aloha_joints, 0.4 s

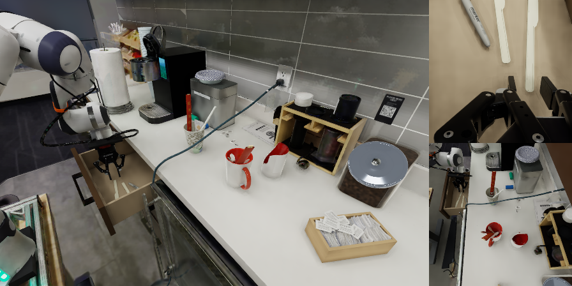R joints 24 45 22 -115 -43 121 -3, 340 281 50, -8 -54 -84, -99 15 0, 34. Camera 245 -581 722, 52 65 -55, 78 -62 1
[0.424, 0.778, 0.386, -2.005, -0.751, 2.105, -0.045, 0.39]

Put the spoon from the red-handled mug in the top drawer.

[0.409, 0.578, 0.419, -2.117, -0.682, 2.076, 0.122, 0.39]
